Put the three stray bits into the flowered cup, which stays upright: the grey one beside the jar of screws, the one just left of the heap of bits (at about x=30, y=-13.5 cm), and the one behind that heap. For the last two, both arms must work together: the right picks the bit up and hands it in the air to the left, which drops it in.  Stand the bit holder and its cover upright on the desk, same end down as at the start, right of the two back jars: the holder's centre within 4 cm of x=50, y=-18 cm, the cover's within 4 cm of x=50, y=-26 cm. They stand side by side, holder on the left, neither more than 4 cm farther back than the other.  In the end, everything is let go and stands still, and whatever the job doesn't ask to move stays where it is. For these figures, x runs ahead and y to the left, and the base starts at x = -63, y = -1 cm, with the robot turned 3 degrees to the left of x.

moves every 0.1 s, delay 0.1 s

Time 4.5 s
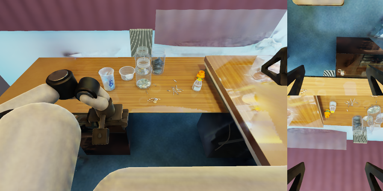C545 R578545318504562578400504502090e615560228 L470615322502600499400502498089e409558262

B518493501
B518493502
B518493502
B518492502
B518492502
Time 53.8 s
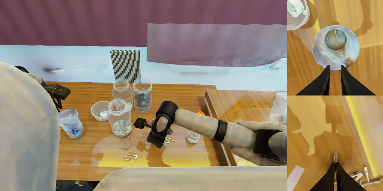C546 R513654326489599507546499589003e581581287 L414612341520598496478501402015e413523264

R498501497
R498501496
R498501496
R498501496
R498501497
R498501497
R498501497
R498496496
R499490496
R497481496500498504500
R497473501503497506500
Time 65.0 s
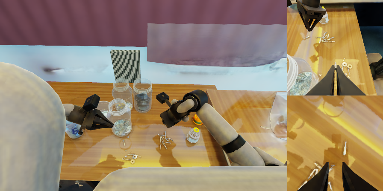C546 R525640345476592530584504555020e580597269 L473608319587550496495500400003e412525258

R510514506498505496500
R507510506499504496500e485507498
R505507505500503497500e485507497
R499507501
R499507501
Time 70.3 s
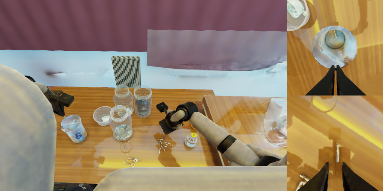C546 R529664349483594529587500550020e581597275 L415625341520598496478500402003e417529268

R499501502500501500500e489509493 L505514499
R498502502e486511491 L503514499
R494503499 L503514499
R494503498 L504515498
R498502501 L504514499
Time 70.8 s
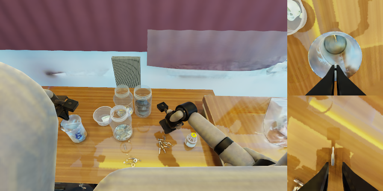C546 R530665351484594530587499549020e578599273 L417632340520598496478500403003e417533270

R498503501e489507493 L503512499
R497502500e487509492 L502511499
R495502498 L502510500
R496502498 L502510500
R498500500 L502509500
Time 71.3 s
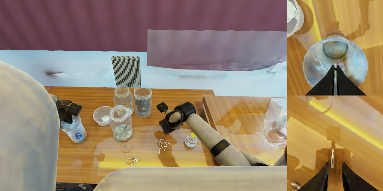C546 R530666351484594530587499549020e576601272 L419638340520598495478500403003e418536272

R499501500e493504495 L501508499
R499501500e492505495 L501507499
R497501498 L501506500
R496500499 L501505500
R498500500 L501504500
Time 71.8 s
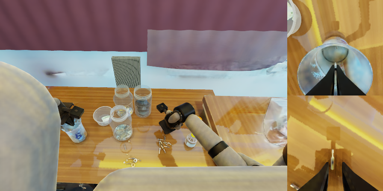C546 R530667352484594530587499549020e574602271 L420642340521598495478500403003e418538273

L500504500
R499500500 L500504500
R499501500 L501504500
Re494503497 L501504500
R499501500e493503496 L501505500
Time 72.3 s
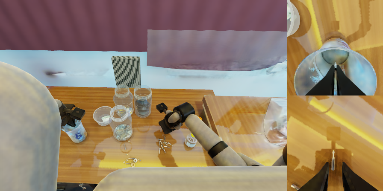C546 R530667352484594530587499549020e574602271 L420644340521598495478500403003e418540274

R498501499 L500504500
R497500500 L501504499
R499501500 L501504500
L500504500
R500501500 L500502500500500500514
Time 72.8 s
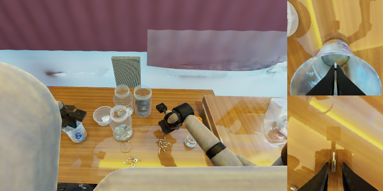C546 R529667352484594530587499549020e572603270 L420647340520598495478500403003e419541274

R500502500 L500500500500500500514
L500499500500500500509
hold
hold
hold
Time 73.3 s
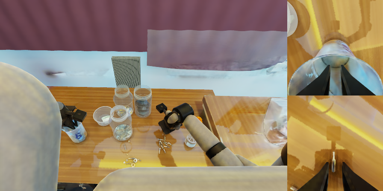C546 R529668352484594530587499549020e572603270 L420647340520598495478500402015e419541274

hold
hold
hold
hold
R500501500500501501494
R500501500500501501494
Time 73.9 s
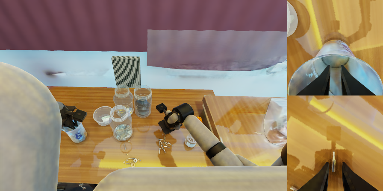C546 R529668352484594530587499549018e572603270 L420647340520598495478500402015e419541274

R500501500499501501491
R501501500500501500492
R501501500500500500494
R500501499500500500496
hold
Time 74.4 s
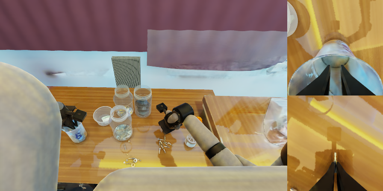C546 R529668352484594530588500548004e572603270 L420647340520598495478500402015e419541274

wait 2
R500495496499500500504
R500490495
R495480492502496503500
R489471492504493505500
R481473486505489507500
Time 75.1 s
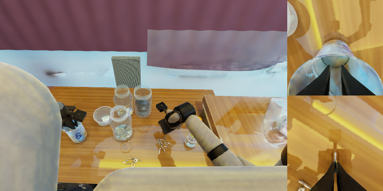C546 R527661350479593531585502552004e575603268 L420647340520598495478500402015e419541274

R473476483505486509500
R471477483506484509500
R472475486507484509500
R471474486507484510500
R472473488507484510500
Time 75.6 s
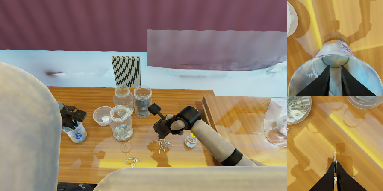C546 R512651340456584530568509573004e585600265 L420647340520598495478500402015e419541274

R471474486507484509500
R471473486507484509500
R471473487507484509500
R473473488508485509500
R472473487508485509500e512484511
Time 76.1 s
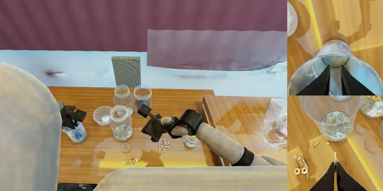C546 R497640332434572523543511590004e592595266 L420647340520598495478500402015e419541274

R472473486507484510500e510484512
R472472487507484510500
R473475487507485509500
R472477485507485509500
R474477488507486508500
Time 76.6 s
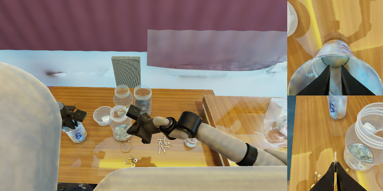C546 R483628323418556509515506599004e594591270 L420647340520598495478500402015e419541274

R481481492505490506500
R485484495504493505500
R493491498503496502500
R497495499e501495506
R498495501
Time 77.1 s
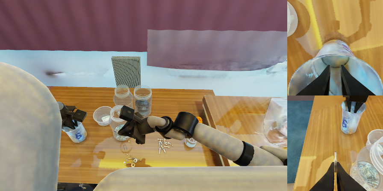C546 R477624320414551503504501600004e593590272 L420647340520598495478500402015e419541274

R499495502
R499495501
R499496501
R499497501
R499497501
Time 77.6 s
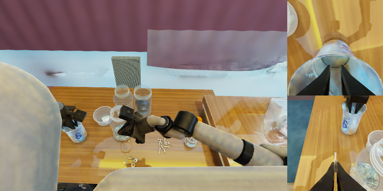C546 R477623320414551503503501600004e594589273 L420647340520598495478500402015e418540274

R500498500
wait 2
L494478502e497487495
L486439504e493464485
L482425504e493456480
L484449507503499501500e496472487
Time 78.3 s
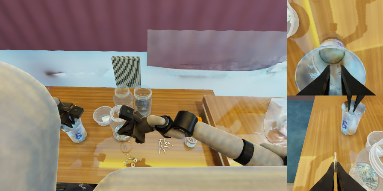C546 R477623320414551503504501600004e594589273 L417630341521598495478500402015e417535272

L495485501
L504506493
L504505496
L504501499
L503501499
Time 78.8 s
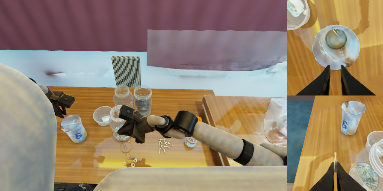C546 R477623320414551503504501600004e594589273 L415626341520598497479501402015e417529269

hold
hold
L507501497499500498500e500500499
L525504489498500490500e498502496
L547506478497499481500e496503492
L562505468495498474500e494504488
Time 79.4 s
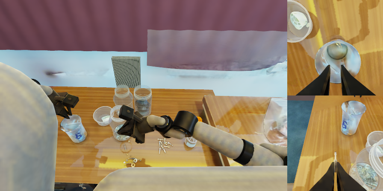C546 R477623320414551503504501600004e594589273 L427627338535594494478502402015e416530267

L569498464494495470500e494504486
L570488466494493468500e494503485
L563481469494492469500e495502486
L550478476495490473500e496501487
L535480483496491479500e497500489
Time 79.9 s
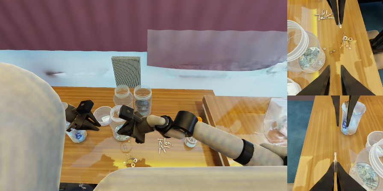C546 R477623320414551503504501600004e594589273 L463620322580559493490501400015e414532262

L518486491497494487500e498499493
L504495498499497496500e499499497
L498499500
L498500501
L497500501
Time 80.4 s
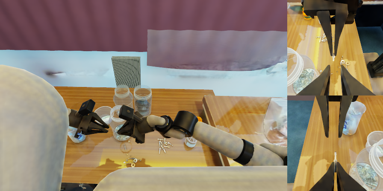C546 R477623320414551503504501600004e594589273 L469617320587549495495500400015e413533260

L497499501
L497500502
L498500501
hold
hold
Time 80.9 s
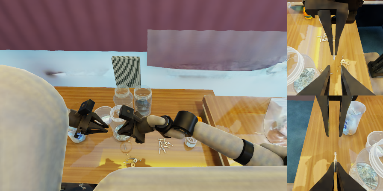C546 R477623320414551503504501600004e594589273 L468617320587550496496500400015e413533260

L507506500e500504502
L520516500e502512507
L526517499e502515509
L520508499e502510506
L507502499
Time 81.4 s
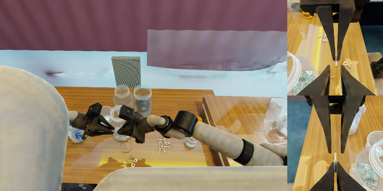C546 R477623320414551503504501600004e594589273 L475621320587550496495501400015e413536261

hold
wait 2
L501500500500500500494
L501500500500500500494
L500500500500500500493
L500500499500500500495
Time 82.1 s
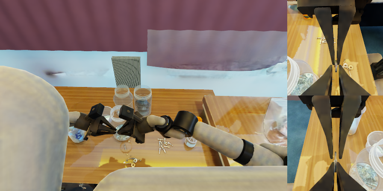C546 R477623320414551503504501600004e594589273 L475622320587550497496501400006e413537262

L500500499500500500495
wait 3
L500499500500500500504
L500499500
hold
hold
R500499500499500500517
R500499500500500500517
R500499501500500500511
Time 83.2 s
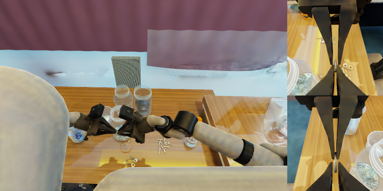C546 R477623320414550503504501600018e594589273 L475622320587550497496500400003e413537262

hold
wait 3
R506498500500500499507
R511495500500500499507
R524495504500500496523
R535500508499500491520
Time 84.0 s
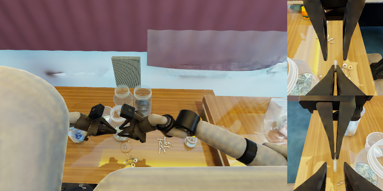C546 R480621320414551503503501600034e596586273 L475622320587550496496500400003e413537262

R526501507499500493511
R523504508500500492522
R527508509499500488520e511476512
R530509511499500487511e512472514
R532508515500500487517
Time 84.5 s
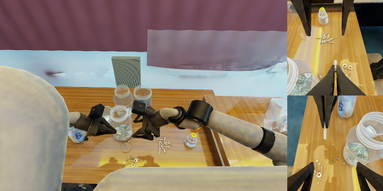C546 R494623326425566503503500600064e603577277 L475622320587550496496500400003e413537262

R534512514499500485516
R531512510498500486509
R531510513499500487500
R533511513499500486500
R532511512499500486500
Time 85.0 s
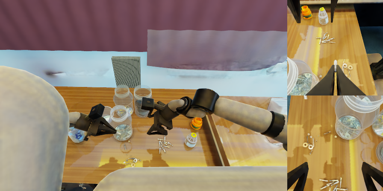C546 R510628333442582502504501600080e605567281 L475622320587550496496500400003e413537262

R531510512499500486500
R533510513499500485500
R530509513499500487500
R529508513500500487500
R532510513499500485500
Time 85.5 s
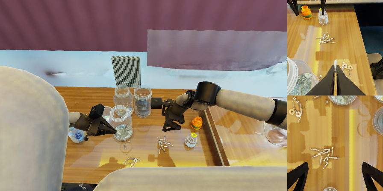C546 R526634339464593501504501600080e605559286 L475622320587550496496500400003e413537262

R528508512499500487500
R527506514500500488500
R530508513499499486500
R530509512499500487500
R528507514500500487500
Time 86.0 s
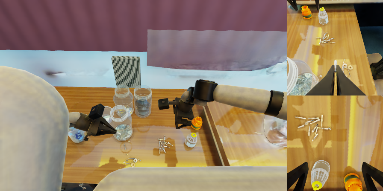C546 R542639346487599500505501600080e602554290 L475622320587550496496500400003e413537262

R530508514499500486500
R529509512499500487500
R529507513500500488500
R530508513499500487500
R530509512499500487500
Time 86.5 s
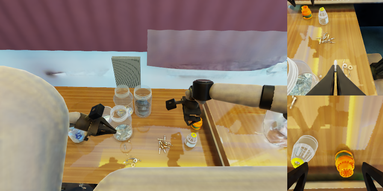C546 R558643352511599499505501600080e598551294 L475622320587550496496500400003e413537262

R522509510499499490500
R515510507499499493500
R512510505499499495500
R510509502499499496500
R508508501499500496500
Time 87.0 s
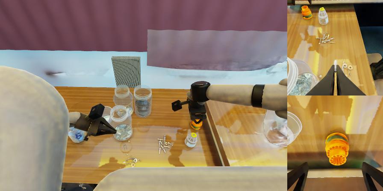C546 R568647357524597499505500600080e594552296 L475622320587550496496500400003e413537262

R505506500
R502506499
R503507499
R503509499499500499500
R502508499
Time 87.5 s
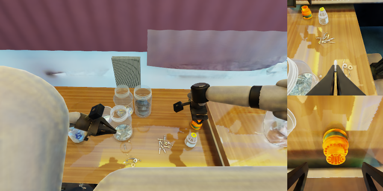C546 R571650357527596498506501600080e593553297 L475622320587550496496500400003e413537262

R501507500500499499500
R501506500
R500504500
R499502500
R499501500
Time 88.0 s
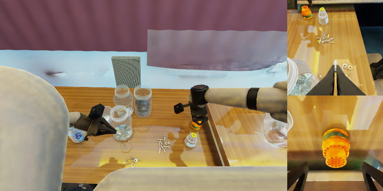C546 R571652357528596497505501600080e592554297 L475622320587550496496500400003e413537262

R499501500
hold
hold
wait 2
L494503502501501503500e500499501
L476510509503505511500e501496504
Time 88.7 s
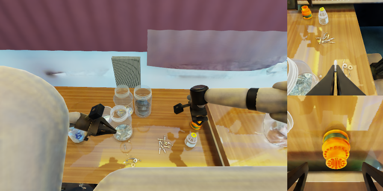C546 R571652357528596497505501600080e592554297 L475622320586550496495500400003e414536262

L451517518505508523500e502493507
L426515532508509532500e503488509
L411505541509509536500e505485510
L404495542507506537500e505485510
L409484539506503534500e505485509
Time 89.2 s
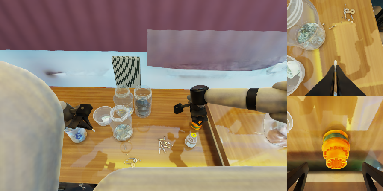C546 R571652357528596498505501600080e592554297 L437630332546589492479502402003e415532265

L425480531504501527500e505488507
L453484519502500516500e503492505
L483492508501500506500e502497503
L498498502
hold
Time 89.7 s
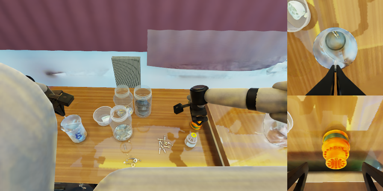C546 R571652357528596498505501600080e592554297 L416623341522598496479501402003e416528268

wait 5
R500503500 L500506500
R500506500 L502512500
R500507499 L503514499
R499507499 L504516498
R500507500 L503517497
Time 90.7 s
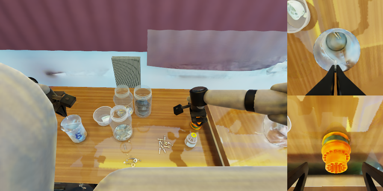C546 R571655357528596498505501600080e591556297 L416627341520598496478501403003e417530269

R500508500 L503517497
R501508500 L503517498
R500507500 L503516498
R500506500 L503514499
R500506500 L503512500
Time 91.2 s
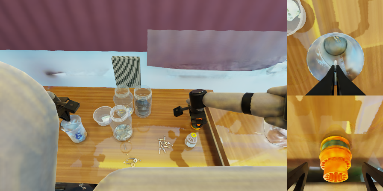C546 R572658358528596498505501600080e590558297 L418634340520598495478500403003e417534271

R500505500 L502512499
R501505499 L502511499
R500504500 L502510499
R501504500 L502509499
R500503500 L502508500
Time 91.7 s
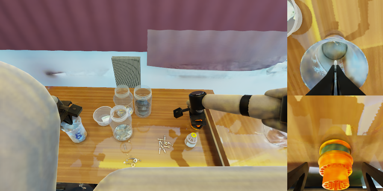C546 R572661358528596498505501600080e590560297 L419639340520598495478500403003e418537272

R500503499 L501508500
R500503500 L501507500
R501503500 L501506500
R501502500 L502505501
L501504501
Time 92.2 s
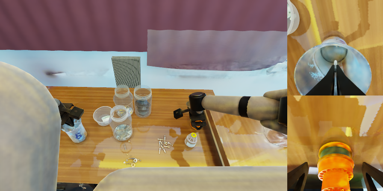C546 R573662358528596498505501600080e589561297 L419642339520598495478499403003e418538273

R500501500 L501504501
R500501500 L501505501
R500502500 L501506501
R501502500 L501506501
R500502500 L501505501
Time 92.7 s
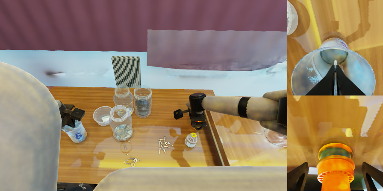C546 R573663358528596498505501600080e589562297 L420645339520598495478499403003e418540273

R500501500 L501505501
R500501500 L501505500
R500501500 L502505500
R500501500500500500494 L501503500500499500514
R500500500500500500494 L500501501500499500514
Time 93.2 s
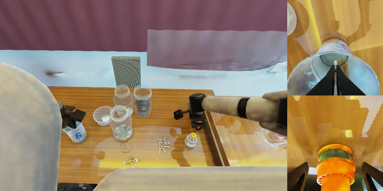C546 R573664358528596498505501600078e589562297 L420647339520598495478499402006e418541274

R500499500500500500489 L500501500500500499510
R500499500500500500489
R500499500500500500489
R500499500500500500489
R500499500500500500489
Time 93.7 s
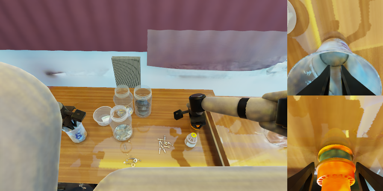C546 R573664358528596498505501600056e589562297 L419647339520598495479499402015e419542274

R500500500500500500489
R500500500500500500489
R500499500500500500494
R500499500500500500494
R501500500500500500494
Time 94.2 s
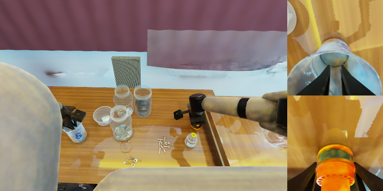C546 R573664358528596498505501600053e589562297 L420647339521598495478499402015e419542274

R500500500500500500505
hold
hold
L493471504e496482494
L481418506e492452480
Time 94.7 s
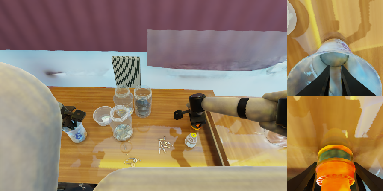C546 R573664358528596498505501600053e589562297 L420646339522597493478498402015e418538273

L476398506e491442472
L477431510505498503500e495462480
L493481500
L506510490497501499500
L505505495
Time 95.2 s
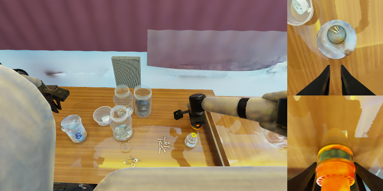C546 R573664358528596498505501600053e589562297 L413620341520598496479500402015e416526267

hold
hold
hold
R498495501
R496491502500498500500
R484489507500493500500
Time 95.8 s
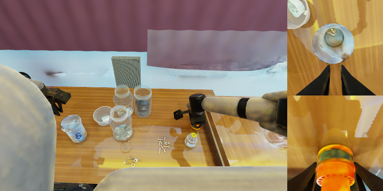C546 R572664358527596498504501600053e588562298 L414620340521598495479500402015e416527267

R473487512500489500500
R465491515500484500500
R464497516499481500500
R474500512499480499500
R482499510499480499500
